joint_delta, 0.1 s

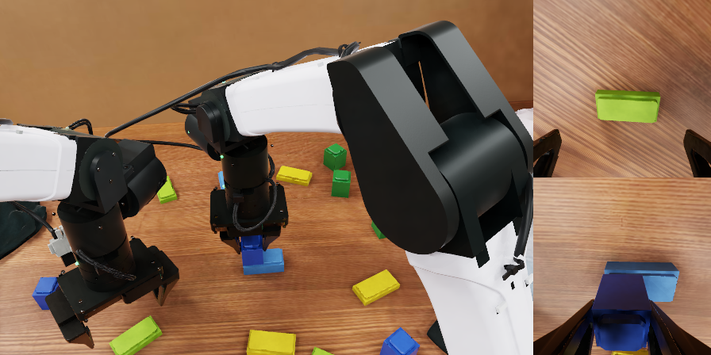R joints 33 123 95 -61 0 32, 345 -23 53, 1 0 -100, 2 -100 0, 31. L joints -24 97 60 -58 0 -61, 239 142 56, -8 4 -100, 60 -80 -8, 93. Camera -56 -36 543, 75 -3 -66, -6 -100 -3

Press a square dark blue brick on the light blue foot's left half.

R500512503498501505490 L500500500500500500501
